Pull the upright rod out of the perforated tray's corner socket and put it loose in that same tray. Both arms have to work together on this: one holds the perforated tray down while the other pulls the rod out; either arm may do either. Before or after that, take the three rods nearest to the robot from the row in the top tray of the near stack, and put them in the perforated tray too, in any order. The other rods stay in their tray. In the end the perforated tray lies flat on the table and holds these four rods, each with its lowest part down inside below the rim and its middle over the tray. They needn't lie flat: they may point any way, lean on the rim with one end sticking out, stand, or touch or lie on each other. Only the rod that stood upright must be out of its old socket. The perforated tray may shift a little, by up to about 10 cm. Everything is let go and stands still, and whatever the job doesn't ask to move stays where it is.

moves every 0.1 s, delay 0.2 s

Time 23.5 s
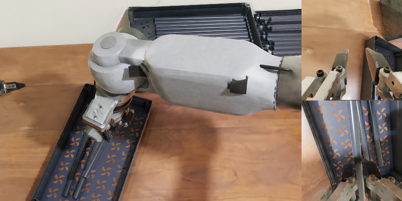C560 R474693339485599508408483536011e567591304 L418687369554566553581443488026e364597249

R497548492499497499490e495536509
R500536498e500532506
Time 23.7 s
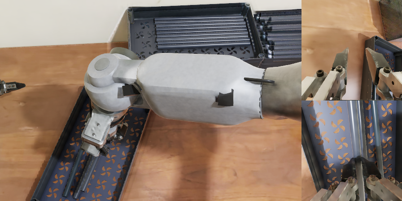C560 R470703335483598506406482530011e565597306 L418687369554566553581443488026e364597249

R498526495
R498511499
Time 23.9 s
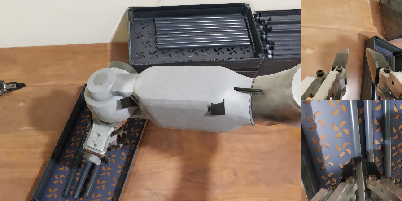C560 R470711335484599506405483528011e564603308 L418687369554566553581443488026e364597249

R499505500
R499502500
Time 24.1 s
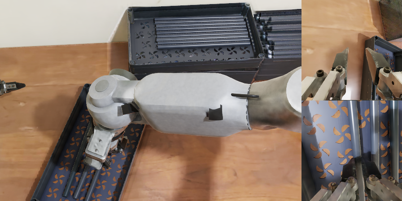C560 R470715334484599505406483528011e564607309 L418687369554566553581443488026e364597249

hold
hold
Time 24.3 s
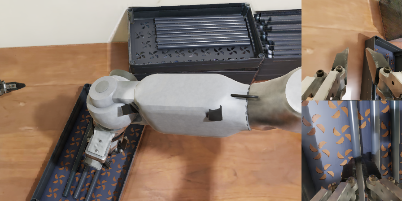C560 R470716334484599505406483528011e564607309 L418687369554566553581443488026e364597249

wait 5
R500500501500500500514
R500499500500500500509
R502490502499502500507
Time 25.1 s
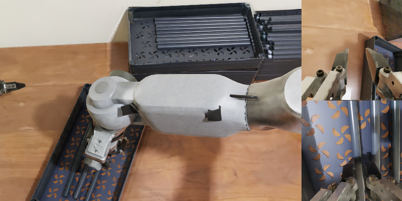C560 R470716334484599505406483528011e564607309 L418687369554566553581443488026e364597249

R504480503499503500500e511499498
R509462509501506501500e518493495
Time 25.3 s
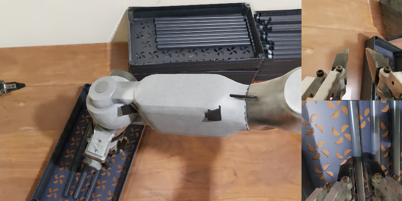C560 R470716334484599505406483529018e564607309 L418687369554566553581443488026e364597249

R511451511500509502500
R521447517500513501500
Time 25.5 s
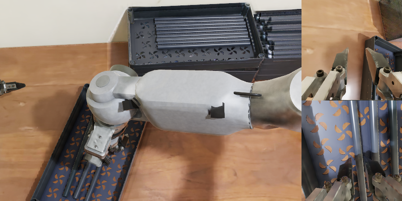C560 R472711335485599505406484532019e566606308 L418687369554566553581443488026e364597249

R529448525501516500500
R539458531501520500500
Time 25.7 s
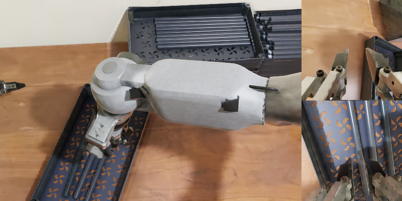C560 R475702337485599505409484539019e570603307 L418687369554566553581443488026e364597249

R544466535501522500500
R548472537500524500500
